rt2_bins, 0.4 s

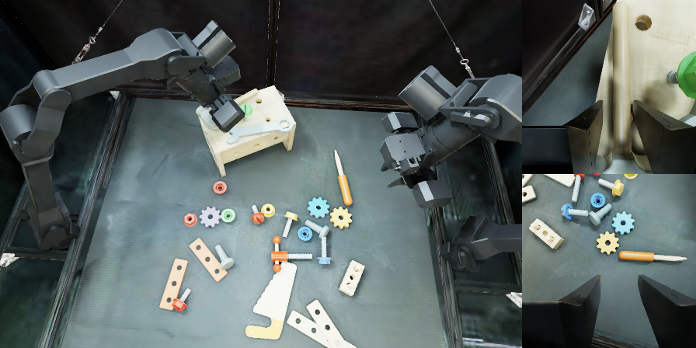R 109 -260 193, -9 33 -94, 97 25 -1, 33. L 297 96 141, 23 -30 -92, -78 -62 0, 27. Camera -182 -18 793, 43 2 -90, 5 -100 0

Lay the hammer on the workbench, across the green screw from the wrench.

0 128 128 128 128 128 128 155 127 129 132 128 127 128 176
